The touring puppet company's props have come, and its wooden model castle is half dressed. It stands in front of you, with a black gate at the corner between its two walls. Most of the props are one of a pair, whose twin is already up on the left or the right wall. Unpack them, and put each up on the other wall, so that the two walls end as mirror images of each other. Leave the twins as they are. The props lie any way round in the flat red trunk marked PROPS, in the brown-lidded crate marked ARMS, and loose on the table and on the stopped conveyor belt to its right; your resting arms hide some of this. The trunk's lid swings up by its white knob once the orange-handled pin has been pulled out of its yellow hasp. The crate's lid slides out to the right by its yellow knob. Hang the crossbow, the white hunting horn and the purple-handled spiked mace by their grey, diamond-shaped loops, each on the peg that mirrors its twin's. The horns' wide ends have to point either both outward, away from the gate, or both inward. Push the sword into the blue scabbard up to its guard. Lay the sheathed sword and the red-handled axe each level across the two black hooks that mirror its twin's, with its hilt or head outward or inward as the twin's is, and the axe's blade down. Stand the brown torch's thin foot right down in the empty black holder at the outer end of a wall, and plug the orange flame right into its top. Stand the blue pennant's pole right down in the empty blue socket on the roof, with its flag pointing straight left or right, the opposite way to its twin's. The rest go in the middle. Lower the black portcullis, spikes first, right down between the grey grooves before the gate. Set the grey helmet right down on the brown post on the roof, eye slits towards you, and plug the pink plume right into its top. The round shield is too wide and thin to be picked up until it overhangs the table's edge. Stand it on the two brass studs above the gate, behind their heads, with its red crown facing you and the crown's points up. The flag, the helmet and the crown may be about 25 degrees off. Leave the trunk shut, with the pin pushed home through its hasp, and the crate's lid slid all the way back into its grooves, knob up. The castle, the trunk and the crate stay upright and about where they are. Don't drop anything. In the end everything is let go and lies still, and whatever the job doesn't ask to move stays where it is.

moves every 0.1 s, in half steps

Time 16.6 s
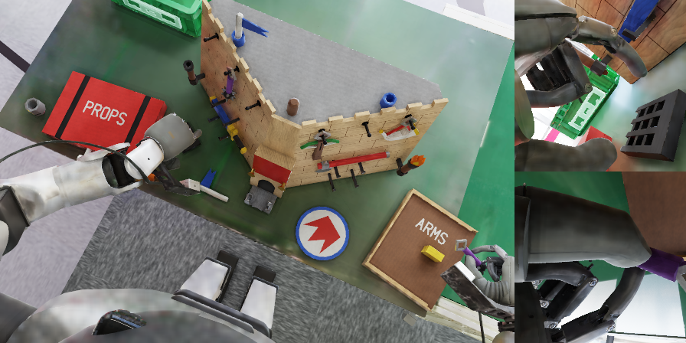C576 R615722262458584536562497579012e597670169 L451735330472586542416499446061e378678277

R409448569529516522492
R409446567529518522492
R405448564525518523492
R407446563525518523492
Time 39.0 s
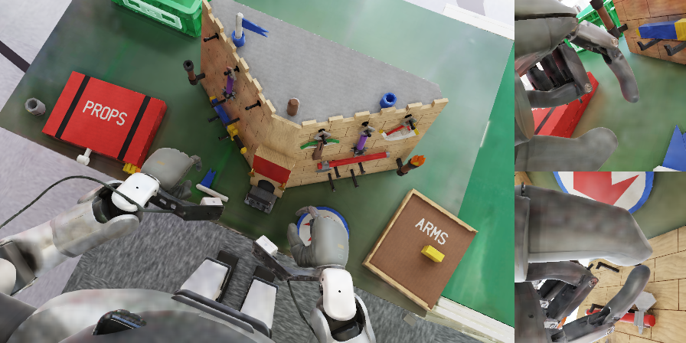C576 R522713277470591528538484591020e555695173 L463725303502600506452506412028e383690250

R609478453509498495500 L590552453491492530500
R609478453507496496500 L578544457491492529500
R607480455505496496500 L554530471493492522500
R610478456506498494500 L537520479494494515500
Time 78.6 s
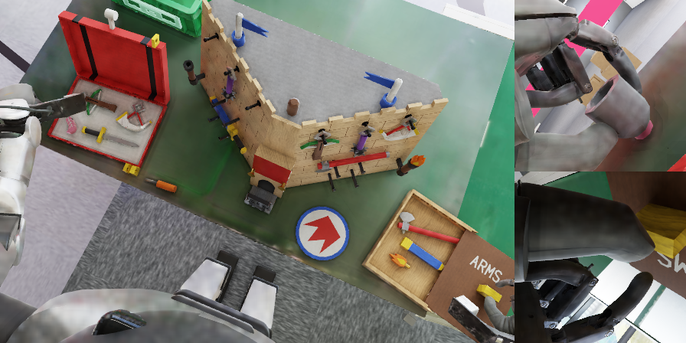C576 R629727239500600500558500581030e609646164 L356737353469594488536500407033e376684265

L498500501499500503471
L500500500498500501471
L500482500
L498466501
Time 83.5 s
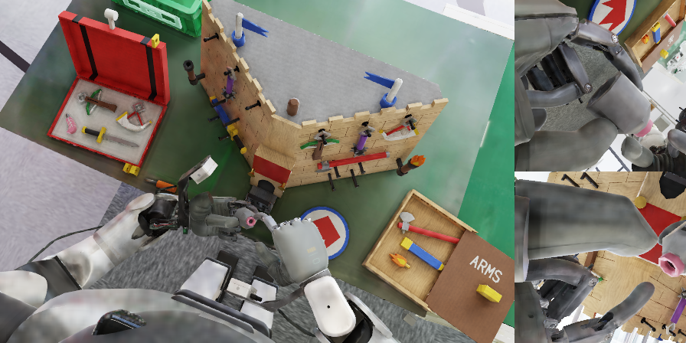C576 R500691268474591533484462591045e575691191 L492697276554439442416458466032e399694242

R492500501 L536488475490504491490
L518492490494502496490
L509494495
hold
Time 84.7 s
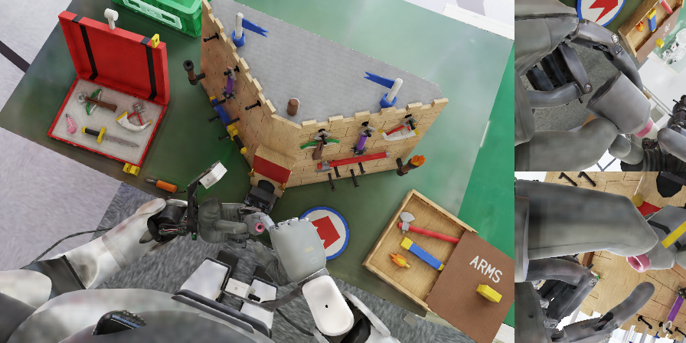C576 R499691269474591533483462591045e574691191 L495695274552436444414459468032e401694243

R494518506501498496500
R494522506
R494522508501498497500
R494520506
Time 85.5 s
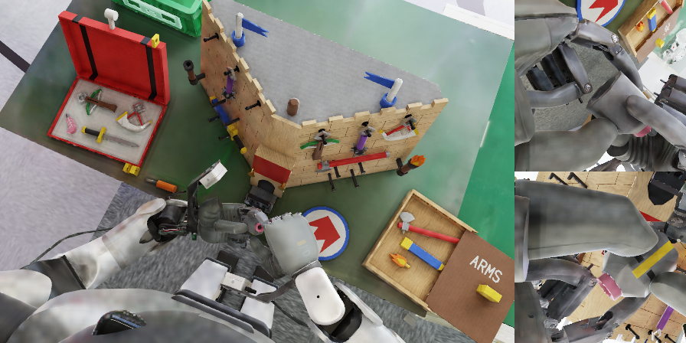C576 R497697272476591533481462590038e575690195 L495695273552436444414459469032e401694243

R501500502500502500461
R502502499500502500469 L497500505
R500502500500500500469 L499500503
R499502498498500501469 L499500503
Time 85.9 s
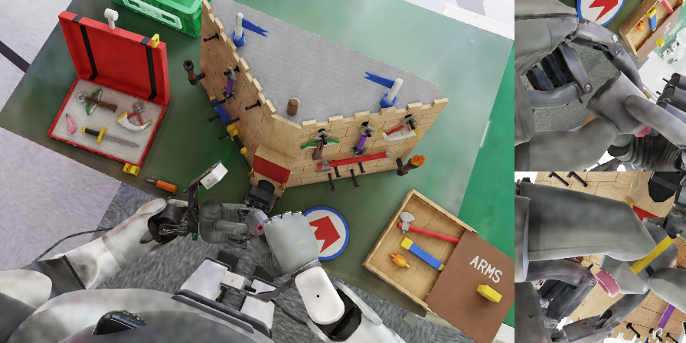C576 R497696272476591534481462590034e574690195 L495695273552436443414459469032e401694243

hold
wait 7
L499500503499498498525
L499500503499498498525
L499500503500500500517
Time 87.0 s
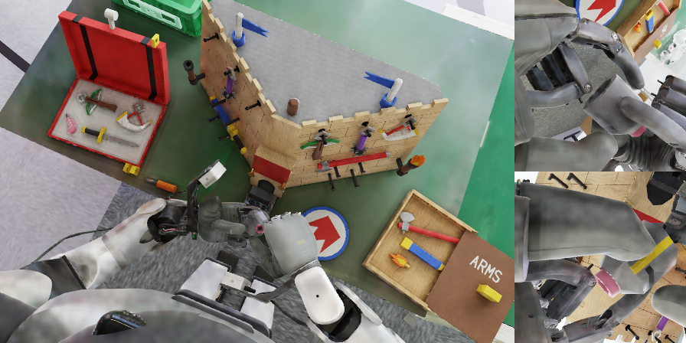C576 R497697272476591533481462591034e574690195 L495695274552435444414460468047e401694243

L501502496
L501502496
L501502496
L501502496
L496502495
L492500496
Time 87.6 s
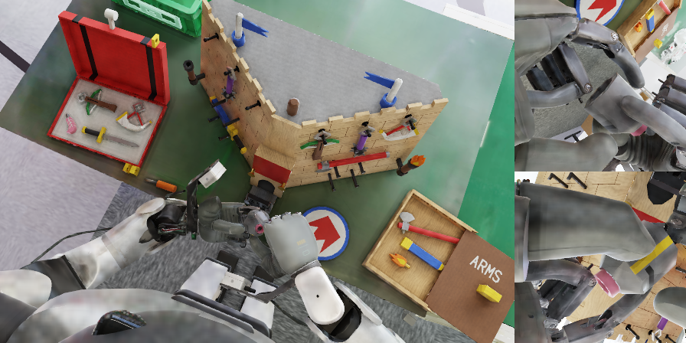C576 R497697272476591533481462591034e574690195 L495695274552435444414459468048e401694243

L489508504
L485518511
L480528522
L475532527e488496532
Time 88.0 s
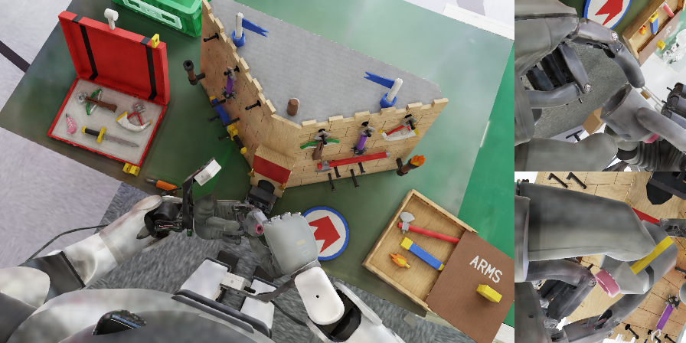C576 R497697271475591533481462591034e574690195 L491699277551435444414460468048e400694245

L481524523e491496529
L487518513
L495508504
L498504501
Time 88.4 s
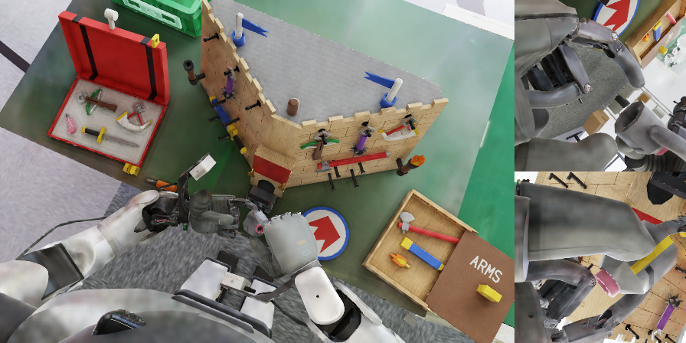C576 R497697272475591533481462591034e574690195 L489702279552435444414459468048e399694249

hold
hold
R505488515499498496490 L491506505508500504500
R509476527498498494490 L484510514514500510500
R511446551499496492490 L478512522520498514500
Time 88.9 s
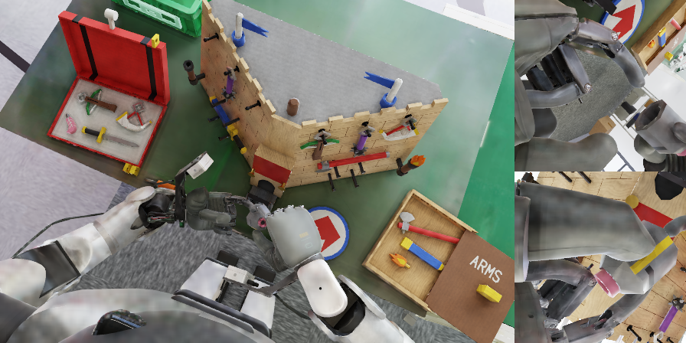C576 R499694275479593530479465591034e575689201 L487703281554442439416457465048e396693250

R514430565496492489490 L475514525523498518500
R519412582497492486490 L460520537531498523500
R523408585495492485490 L448526547540498531500
R523402587492492484490 L439530557547498539500
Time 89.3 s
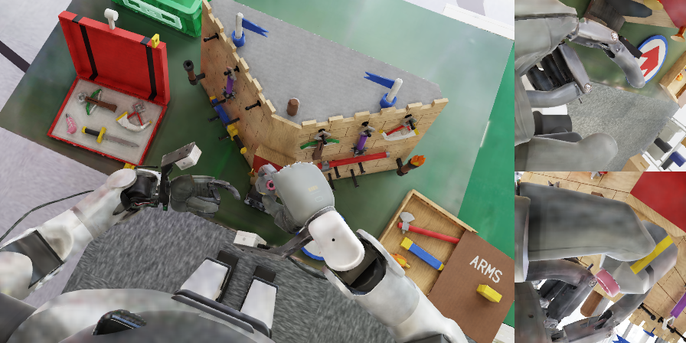C576 R503679291488596523470474592034e574680221 L478708288564471429426452453048e388691255

R523402585492494482490 L436530560552498541500
R524400585492496482490 L431530564555498543494
R526402582490496482490 L431530564552498541494
R524416576488498483490 L432528561550498542495
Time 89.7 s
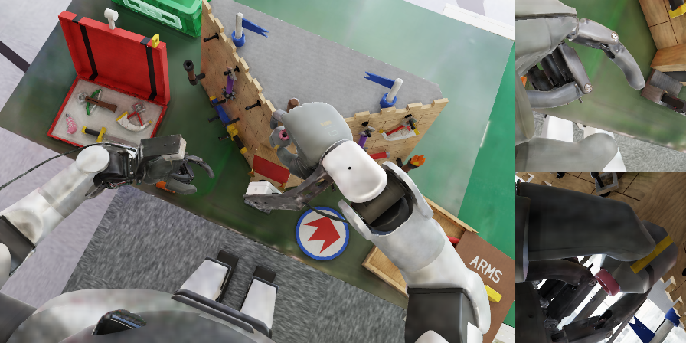C576 R509660308500599514465487593034e573661242 L464715301566520427441453434046e376685262

R524430570486498484490 L432526561551498544500
R521462561484498484490e501392546 L432526561551498544495e452462527
R519482557487498486490e496404533 L432524561551498544500e456462526
R515500545487498487490 L433526557550500547500
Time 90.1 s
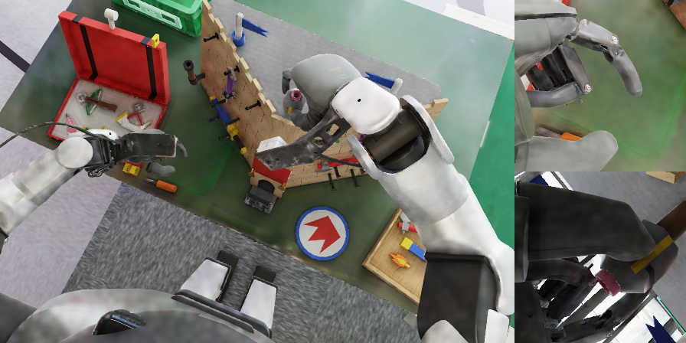C576 R514654321510599503463501593034e573641251 L450721314552565445457465417039e367678266

R511506532486496490490 L434524554549500545500
R503506516492496494490 L434524554547500545493
R500500506 L434524554547500545493
R496500499 L438522553547500545500
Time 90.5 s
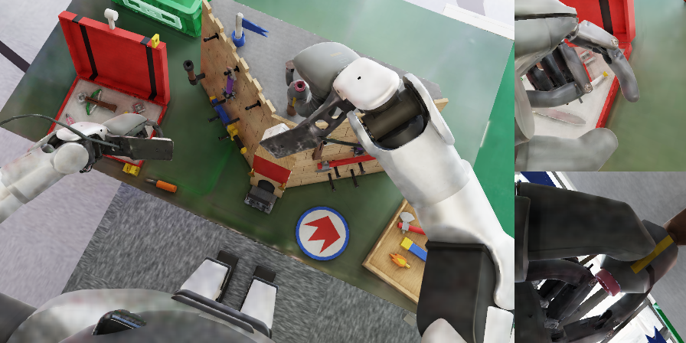C576 R515655324513599499463506593034e571636253 L435726326524594475466484407031e363674268

R495500497 L438520548545500546500
R495500497 L442520547546500548500
R495500497 L445520544544500548500e509514490
R495500497 L457520536538500544500e518522485
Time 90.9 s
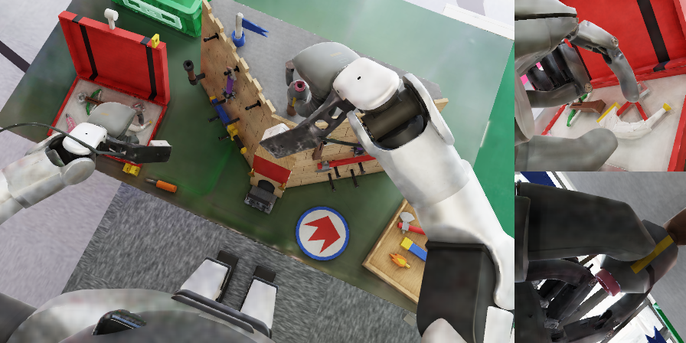C576 R515655324513599499462506592034e571636253 L423730336489599508468505405031e363674268

R495500497 L466520524529498537500
Re506488500 L479516513520500527500
Re506488500 L492512507512502517500e520522483
R505496503 L501506502506500506500e517520482
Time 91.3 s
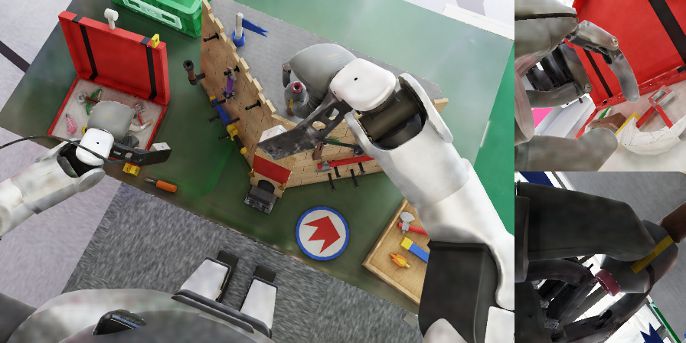C576 R514655323513599499462506592034e571634253 L419732340472593522466512407031e366677266

R505498503 L501506496
R503498503
R503500501
hold
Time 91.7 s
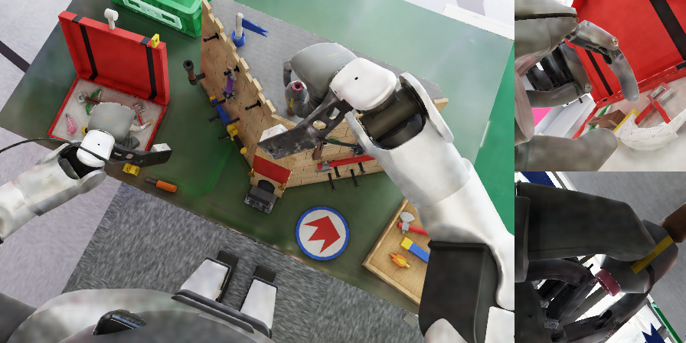C576 R514655324513599499462506592034e571634253 L419733339472593522467512406031e366678265

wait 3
R502504499502502499490
R501508497504500501490
R501510496
R502508499
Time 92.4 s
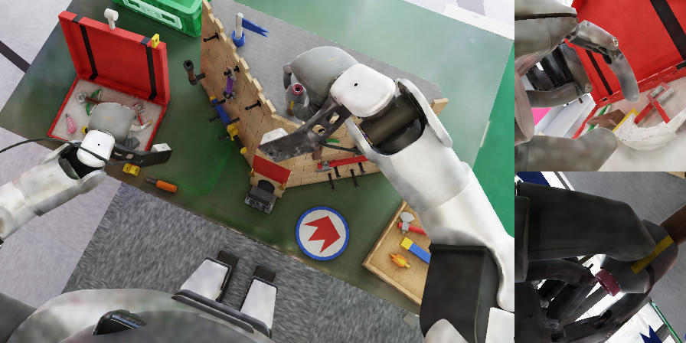C576 R515656323513599501462504592034e572636253 L419733339472593522467512406031e366678265

R500506500
R500510500
R500510500
R500510500
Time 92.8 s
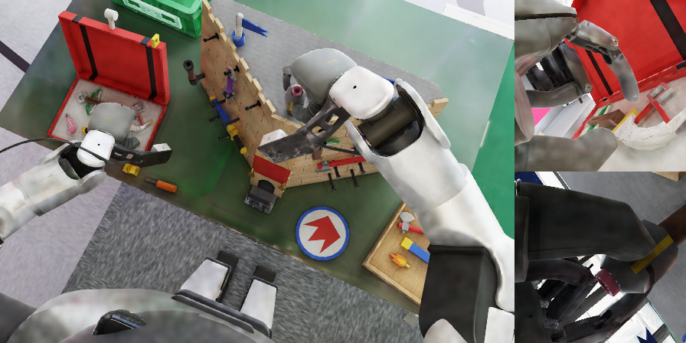C576 R514658323513599501462504592034e572637252 L419733339472593522467512406031e366678265

R500512500
R500510500
R501508502
R501510502
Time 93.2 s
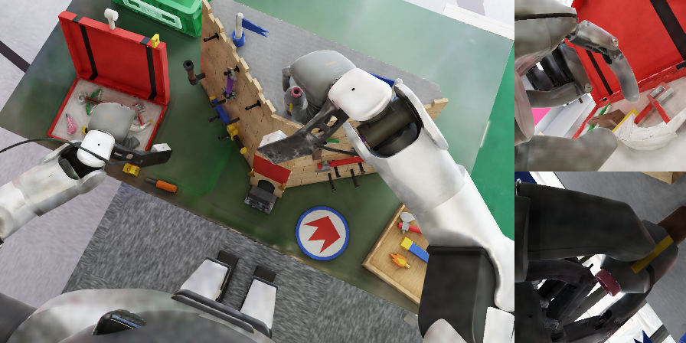C576 R514659323513599501462504592034e572638252 L419733339472593522467512406031e366678265

R502514499
R502512499
R500510500
R500510500
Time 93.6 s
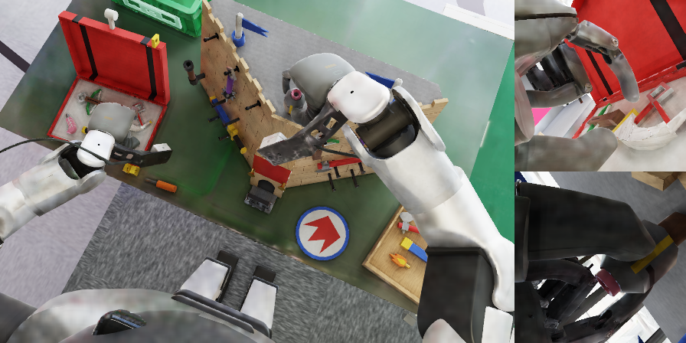C576 R514661323513599501462504592034e572639252 L419733339472593522467512406031e366678265

R500512500
R500512500
R502512499
R502512499
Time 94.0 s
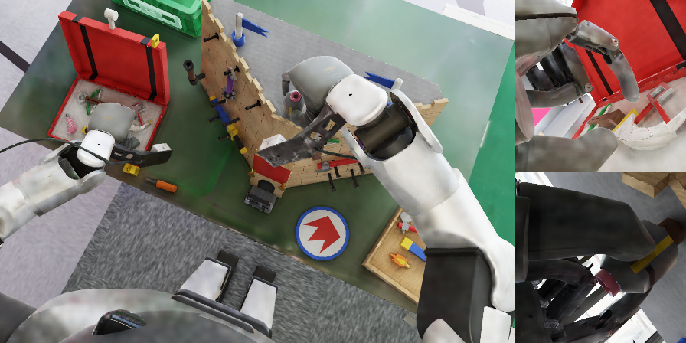C576 R514663323513599501462504592034e572640252 L419733339472593522467512406031e366678265

R501512502
R500508500
R500504500
R500504500
R502504499
R502504499
R500504500
R500504500
R502504499
R502504499
R500504500
R500504500
R502504499
R502504499
R500504500
R500504500
R502504499
R502504499
R500504500
R500504500
R502504499
R502504499
R500504500
R500504500
R502504499
R502504499
R500504500
R500504500499500498521 L496510506500504500500
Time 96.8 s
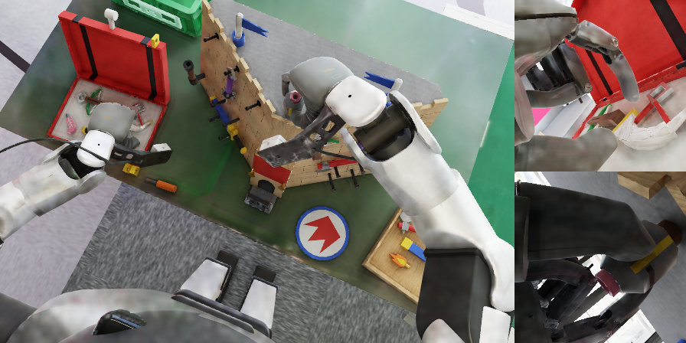C576 R514664323513599501462504592034e572641251 L419733339472593522467512407031e367678265

R502504499499500498521 L491522510499506503500
R503504497499500498513 L486528509499506503500
R502498493 L487528511501506502500e516518484
R500482494 L490526508e520522478
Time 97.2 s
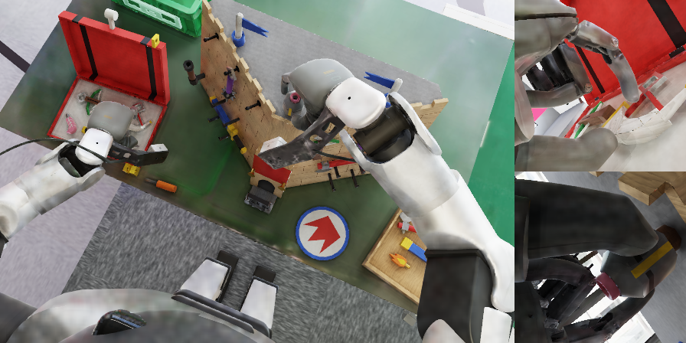C576 R515664322514599501462505592046e573640251 L417738342472593524462512408031e368679264

R495466497 L494524500
R494460502 L497512505498500501491
R492462501 L501504508500500500491
R496478499 L502500506500500500477e512510492
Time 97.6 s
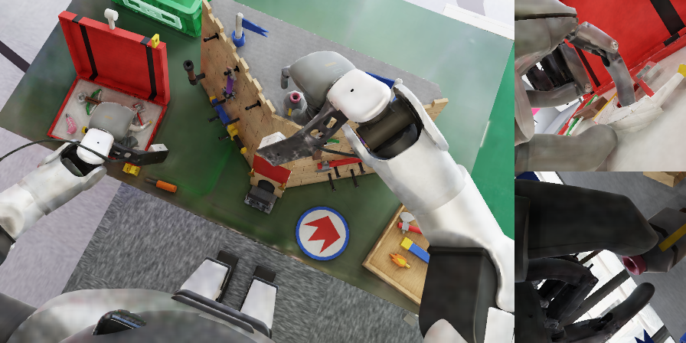C576 R514657322514599501462505592046e572637252 L416741343471593523463511408017e370681263

R498492501 L503500501500500500481e509510490
R498500501 L501502497499500498492
L501502497500500500492
L499502498498500501492
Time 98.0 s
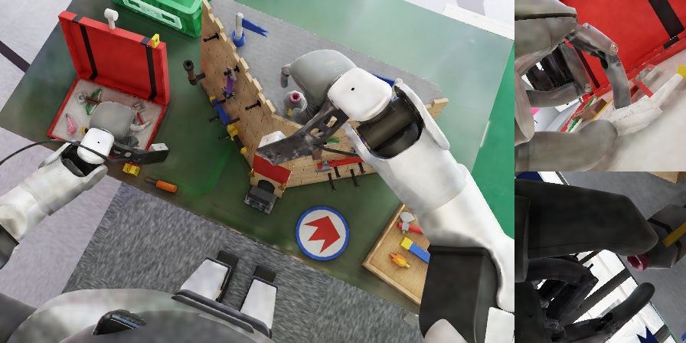C576 R514657322514599501462504592046e572637252 L416741343472593523463512408012e371682262

L499486498
L499468498
L499460503
L497464503e497502486
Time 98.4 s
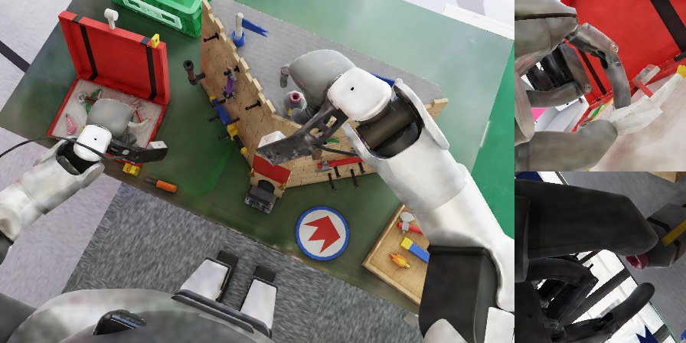C576 R514657322514599501462504592046e572637252 L416735343472593522463511408012e370681262

L496480501e502506487
L501496497
hold
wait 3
R513492502503506501500 L507492496505508496492
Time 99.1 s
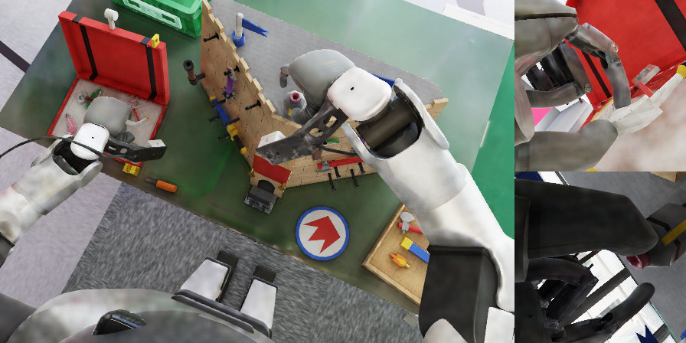C576 R514656322514599501462504593046e572637252 L417733343473593524462512408012e369681260

R527484504505512503500 L513484494509512490492
R539486502506514504500 L521472489517520482492
R542490499504514505500 L533460487523528475492
R551496489504516505500 L544454493525530473492
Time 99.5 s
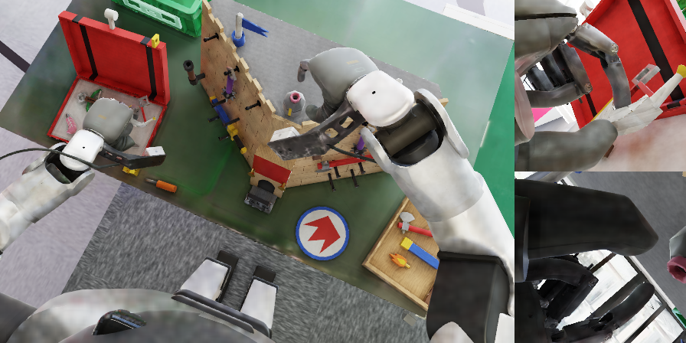C576 R522653322512599504471499596046e577639249 L424726341493592539451531419012e366680258

R559500480504516507500 L554452505524530471492e503504497
R576516464503518508500e563536449 L567448522524526471492
R592526448503522508500e574542431 L577442535523524467492
R600540439502522506496 L579438545523520467492
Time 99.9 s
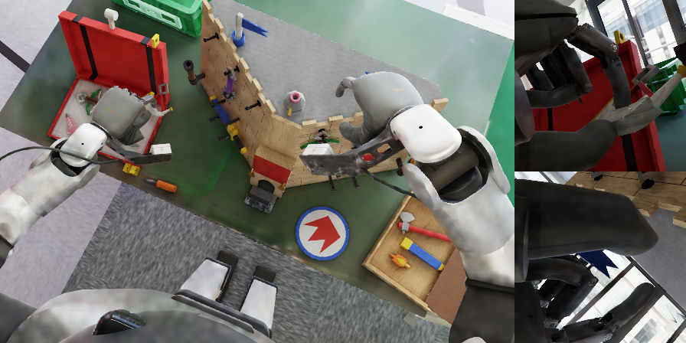C576 R538656314507600506485495599046e589647238 L438715345522582553447556436012e371682261

R595548432502522506500 L572438552519514470492
R591558431500522506500 L567438543516512473492
R585564433497522505500 L562440534515510476492
R579572435496522506500e547524395 L554434517517512475492
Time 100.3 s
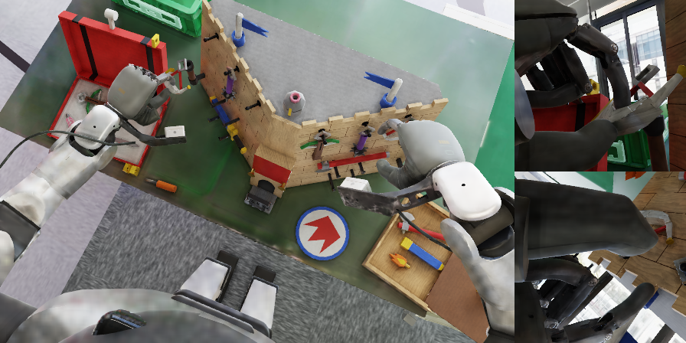C576 R556668301504600505501495600046e600657219 L451702353542569559454572448012e381684268

R577578436494522506500e542516395 L549422509522514471492
R578588438492522503493 L539428504521512474492
R572590438492522503493 L534436501519508477492
R570590438491522503495 L527454504515506482492
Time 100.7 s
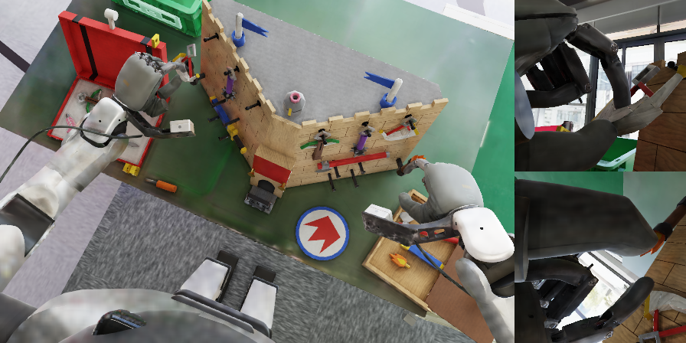C576 R571685289501600501516499599038e606660198 L459689353558551564465586463012e387685271

R568592439491524503500 L523472505509506489492e537508502
R567594437491524503500 L512486504504502494492e530510494
R567594435491524503500 L503494503
R567594437490524501500
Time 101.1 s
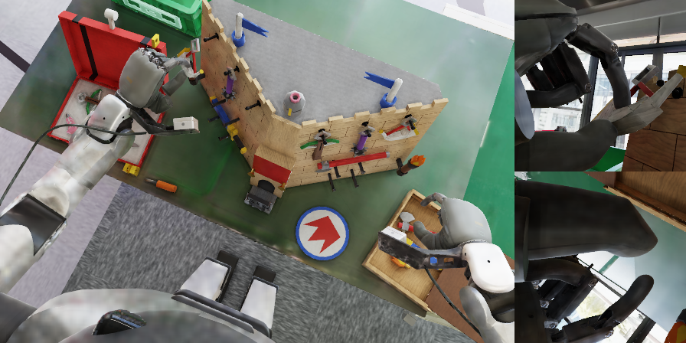C576 R584703277498600496533504594036e607660183 L461686353561546564468589466012e392686271

R565596436490524501500e489508443
R562596435492526503500e486512448
R557598432491526503500 Le514508491
R551588438492524501500 Le517508488
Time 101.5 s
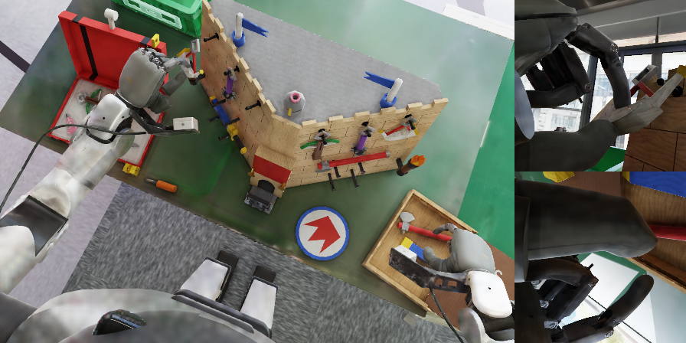C576 R595720266495600493547509588036e605661174 L461686354561547564467588467012e392687270

R542578450494522502500
R526556464494516502500
R515538476496512501500
R507518489
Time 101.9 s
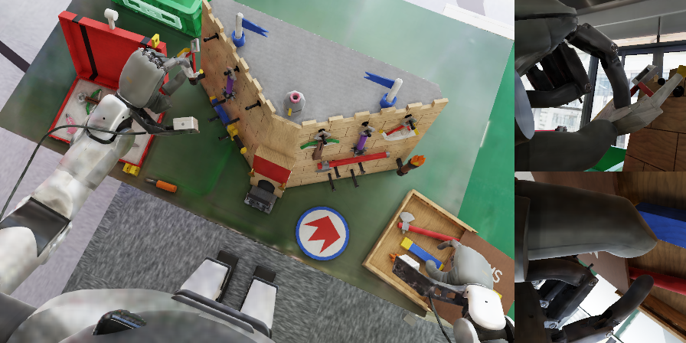C576 R601732259493599490557512581036e603664171 L461686354561547564468588466012e394687269

R503508495e492510494
Re494508496
hold
hold
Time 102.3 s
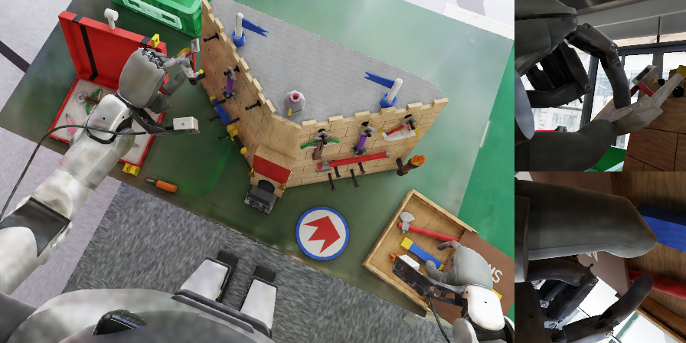C576 R601732259493599491558512581036e602665170 L461686354561547564468589466012e394687270

hold
L511500507504502501493
L520500514507506502493
L527500516504504501493
L527502516
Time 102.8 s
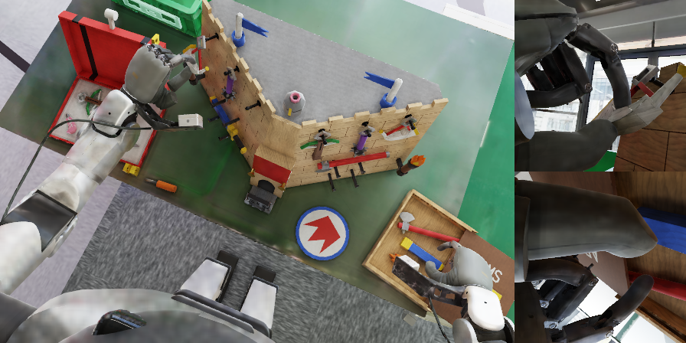C576 R601732258493599490558512581036e602665170 L465686356562545565467589470012e398686273

L527504512e537500509
L523502511e534500507
L513504508
L506508504
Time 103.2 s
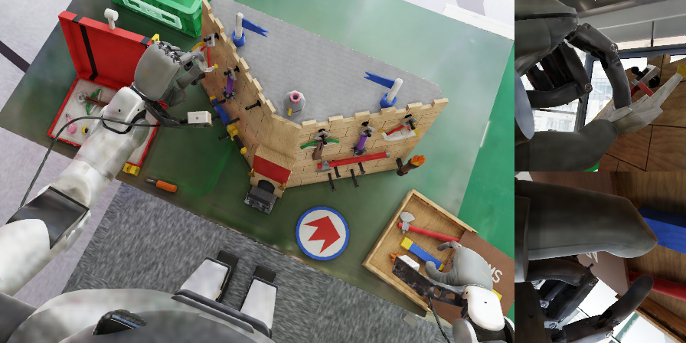C576 R601733258493599490558512581036e602665170 L469687358562545565467589470012e403686274

L501506502
hold
hold
hold
R491506505505500496500 L502502499500500500526
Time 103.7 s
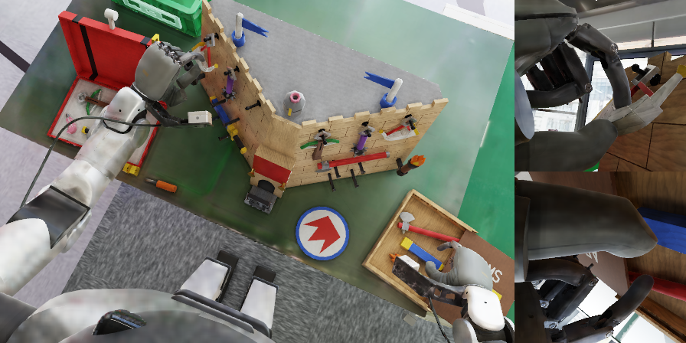C576 R601733259493599491558511581036e601665170 L469688358562545565467589470013e403686275

R480512509512502492500 L502502499500500500526
R472516510512504492500 L499504498500500500515
R469518508512502492500 L496504495
R481522506509500495500 L487496486
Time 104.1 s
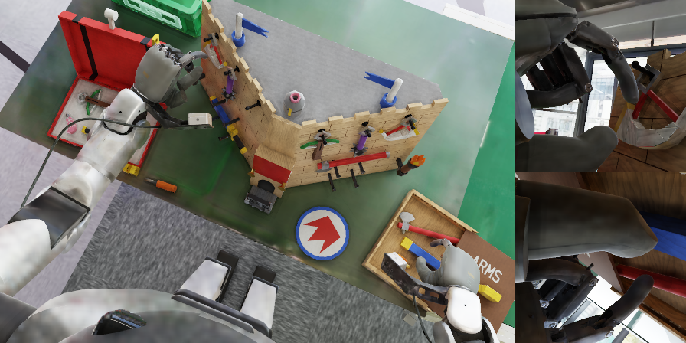C576 R598735261500600500560500580036e598669170 L469689358562545565467589470029e403686274

R491532499e472532497 L478486478
R497528499e472530497 L470486479
R496526499 L470488479498498501500
R501514504500500500489 L463504485491496505500
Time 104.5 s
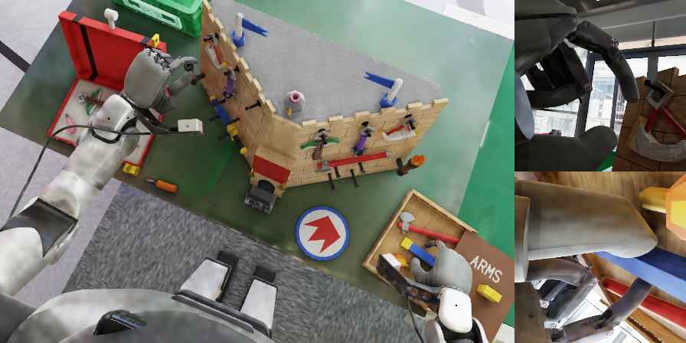C576 R597741260500600500560500580033e594675170 L463686353561546564466589468029e396688268

R503504508500500500489 L456518489486494509500e472510467
R500502506500500500474 L437536490477490514500e461508458
R497500503500500500477 L423548486472486516500
R496500501500500500485e486512496 L410558484470484518500
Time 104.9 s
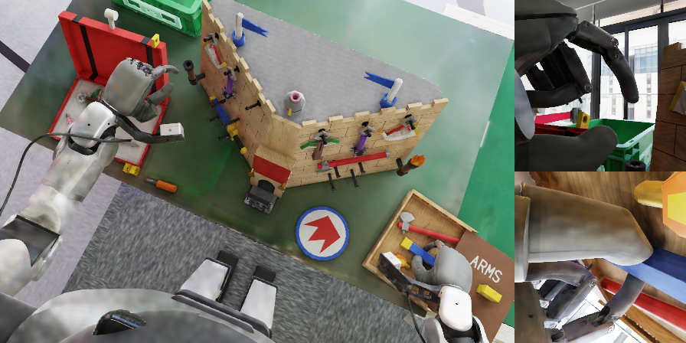C576 R598741261500600500561500580019e593675170 L450694350551563558461578450029e387689261

R498500501500498500485e485514494 L403562482469484521500
R496500501501500502485 L401562481467484522500
L403560480467484522500
R493498504504500505490 L403560480469484521496
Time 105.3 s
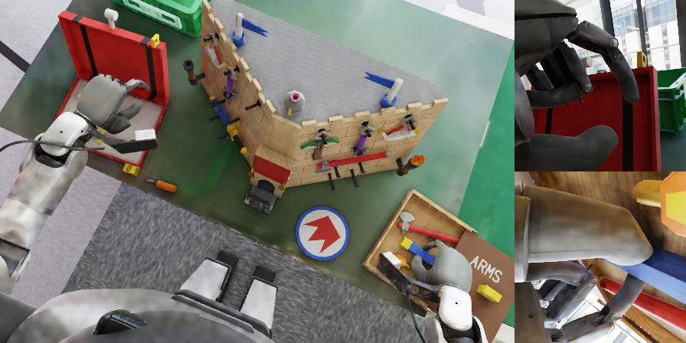C576 R597741261499600500560500580019e591677170 L431708346534582545458557429029e376687253

R487496506505500509490 L403560480470482523500
R487492506506502511490 L403560480468482524500
R485490507506502511490 L403558480465482522500
R489476506502500506490e493502492 L403556480465482522500
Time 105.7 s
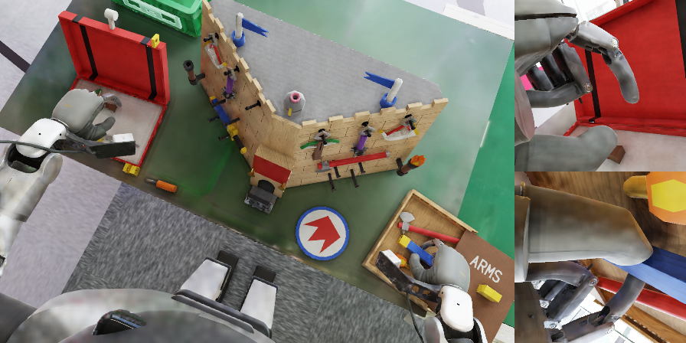C576 R595739262493600503561502579019e591677169 L411720342515595526461530413029e367683250

R495462504e498496488 L404556480466482524500
R497464503 L418550481470482523500
R500472500 L432544485475484519500
R500484500 L453532491481490513500
